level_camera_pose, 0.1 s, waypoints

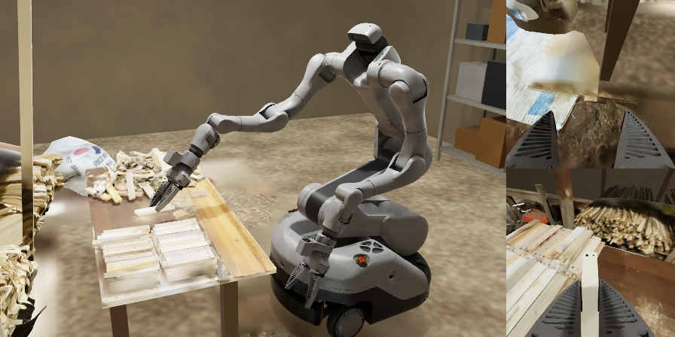R -360 767 1693, -55 66 -51, -69 0 73, 29. L 158 1033 1512, -43 87 -24, -46 1 89, 119. Base. Camera 869, 0 34 94, 100 0 0
R410692673445566449431500573029 L540758628457587476454501589119 B500500500

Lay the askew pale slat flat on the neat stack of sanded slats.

R412691665439566455441501581000 B500500499
